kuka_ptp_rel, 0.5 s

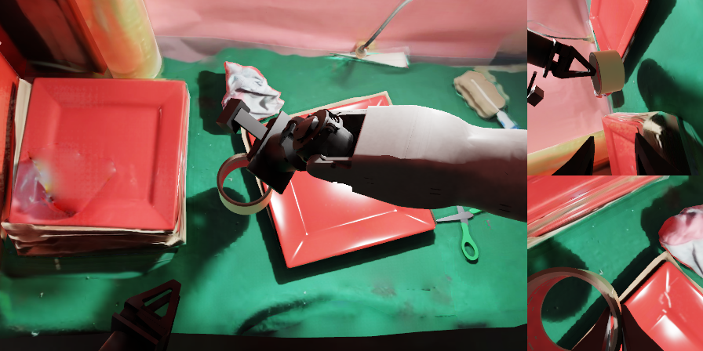R joints -65 -37 94 107 -80 -45 -19, 499 53 100, 26 44 -86, 86 -51 0, 8. L joints -37 79 -29 -140 -49 31 -8, 284 172 143, 77 -50 -40, -31 25 -92, 31. Camera 166 49 946, 34 -1 -94, -3 -100 0

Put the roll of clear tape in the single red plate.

R: PTP_REL {A1 -1.09, A2 -9.06, A3 2.08, A4 4.10, A5 5.15, A6 2.16, A7 6.66}
R: GRIP(1.2)
L: GRIP(30.9)
